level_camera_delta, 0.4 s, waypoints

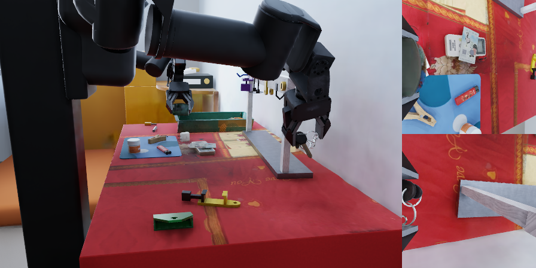R 237 188 735, 18 86 48, 97 -25 7, 58. L -78 223 1272, 12 69 -71, -98 -2 -18, 63. Camera 334, 0 24 97, 100 0 0

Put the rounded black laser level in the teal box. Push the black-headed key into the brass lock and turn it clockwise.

R455449524532480462460 L551524648499531501459
